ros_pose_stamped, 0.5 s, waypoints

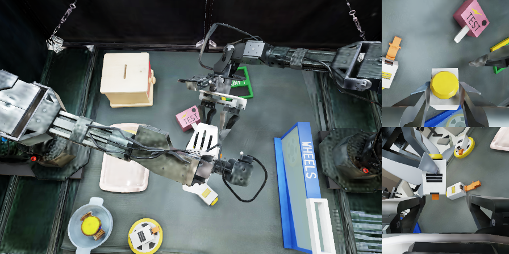R 23 -20 166, -88 22 -43, 47 57 -67, 60. L -35 10 184, 37 -15 -91, 89 -20 40, 30. Camera -201 28 784, 36 2 -93, 4 -100 -1
right_pose: {position: {x: 0.0229, y: -0.0197, z: 0.1658}, orientation: {x: -0.435, y: -0.724, z: 0.156, w: 0.512}}
right_gripper: {position: 0.0598}
left_pose: {position: {x: -0.0353, y: 0.0098, z: 0.1842}, orientation: {x: 0.768, y: 0.606, z: 0.103, w: 0.179}}
left_gripper: {position: 0.0299}

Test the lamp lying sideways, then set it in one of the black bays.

right_pose: {position: {x: 0.0213, y: -0.0205, z: 0.1705}, orientation: {x: -0.429, y: -0.727, z: 0.152, w: 0.514}}
right_gripper: {position: 0.0602}
left_pose: {position: {x: -0.0313, y: 0.0066, z: 0.1706}, orientation: {x: 0.769, y: 0.602, z: 0.121, w: 0.176}}
left_gripper: {position: 0.0000}
